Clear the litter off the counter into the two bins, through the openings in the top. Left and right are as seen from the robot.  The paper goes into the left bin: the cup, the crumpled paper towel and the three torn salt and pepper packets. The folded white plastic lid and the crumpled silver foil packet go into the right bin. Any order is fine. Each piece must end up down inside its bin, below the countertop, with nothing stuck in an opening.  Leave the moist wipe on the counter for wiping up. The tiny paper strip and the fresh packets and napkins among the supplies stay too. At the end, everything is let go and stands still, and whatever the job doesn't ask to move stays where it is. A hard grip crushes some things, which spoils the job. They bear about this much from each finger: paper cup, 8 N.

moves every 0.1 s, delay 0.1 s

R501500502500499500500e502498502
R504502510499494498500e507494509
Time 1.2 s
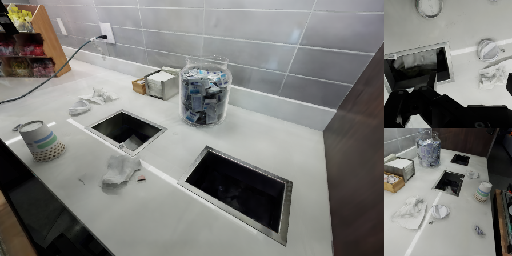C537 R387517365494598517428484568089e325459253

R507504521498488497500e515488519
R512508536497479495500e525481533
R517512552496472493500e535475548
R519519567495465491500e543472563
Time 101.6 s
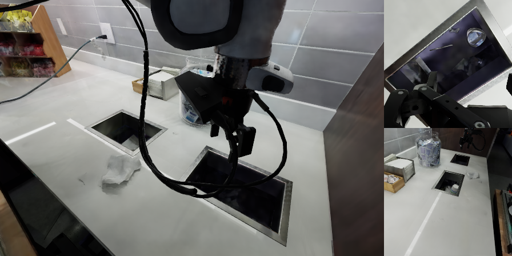C537 R520572320499600499468500595089e403476311

hold
hold
hold
hold
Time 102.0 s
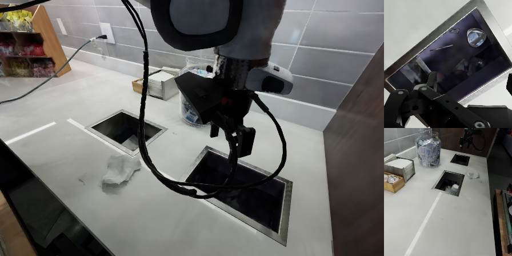C537 R520572320499600499468500595089e403476311

done
